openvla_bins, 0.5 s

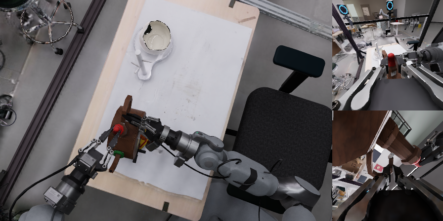R -128 16 773, -89 -45 -11, -13 48 -87, 11. L -148 60 717, 51 -73 45, 84 54 -6, 18. Camera 1037, 1 -13 -99

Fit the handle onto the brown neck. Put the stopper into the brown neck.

128 128 128 128 128 128 67 128 128 130 129 128 128 77
